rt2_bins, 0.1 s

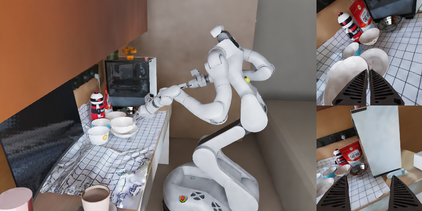R 343 -253 229, 93 3 -37, -8 -96 -28, 119. L 487 218 138, 71 -29 -65, -65 -63 -43, 6. Base. Camera -195 1767 850, 30 -89 -34, -95 -32 0

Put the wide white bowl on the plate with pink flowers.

0 128 128 128 128 128 128 3 133 107 125 128 128 122 255 128 128 128
